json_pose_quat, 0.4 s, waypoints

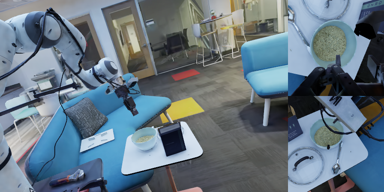R 431 447 208, 19 -37 -91, 17 -90 41, 47. Camera 362 -460 601, 15 93 -32, 93 -24 -28
{"arm": {"position": [0.431, 0.447, 0.208], "rotation": [0.201, 0.971, 0.103, 0.078], "gripper": 0.047}}

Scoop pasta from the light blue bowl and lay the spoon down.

{"arm": {"position": [0.449, 0.550, 0.062], "rotation": [0.195, 0.911, 0.324, 0.167]}}
